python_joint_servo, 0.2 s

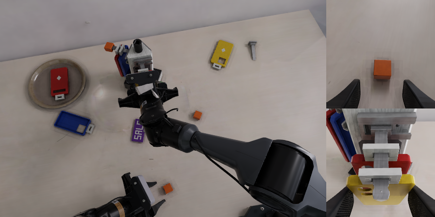R joints 39 122 -84 -69 39 97, 452 -8 134, 80 0 -61, 0 -100 -1, 59. L joints -47 106 -17 35 -45 -8, 152 26 38, 19 -73 -66, -97 -26 1, 47. Camera 116 11 764, 37 -8 -92, -21 -98 0
right.servo_j([0.684, 2.124, -1.471, -1.199, 0.673, 1.695])
right.gripper.move(0.059)
left.servo_j([-0.824, 1.845, -0.290, 0.609, -0.783, -0.145])
left.gripper.move(0.047)

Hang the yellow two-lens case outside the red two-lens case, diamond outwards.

right.servo_j([0.662, 2.156, -1.535, -1.150, 0.673, 1.629])
right.gripper.move(0.019)
left.servo_j([-0.860, 1.915, -0.339, 0.570, -0.820, -0.117])
left.gripper.move(0.046)
